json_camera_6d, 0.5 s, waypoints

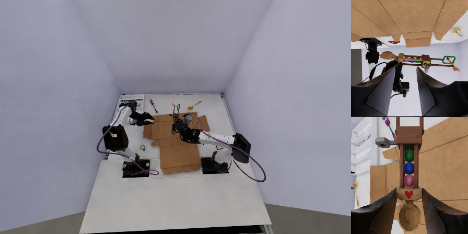R 3 66 887, -29 -46 84, 84 30 46, 40. L -183 36 892, 61 42 67, 3 -86 51, 37. Camera 957, 1 -54 -84
{"right": {"position": [0.003, 0.066, 0.887], "rotation": [0.464, -0.835, -0.295, 0.837, 0.304, 0.455], "gripper": 0.040}, "left": {"position": [-0.183, 0.036, 0.892], "rotation": [-0.791, 0.295, 0.536, 0.027, -0.859, 0.512], "gripper": 0.037}}

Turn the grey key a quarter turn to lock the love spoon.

{"right": {"position": [0.190, 0.004, 0.943], "rotation": [0.132, -0.943, -0.307, 0.968, 0.055, 0.246], "gripper": 0.000}, "left": {"position": [-0.192, 0.033, 0.885], "rotation": [-0.791, 0.294, 0.536, 0.029, -0.858, 0.513], "gripper": 0.037}}
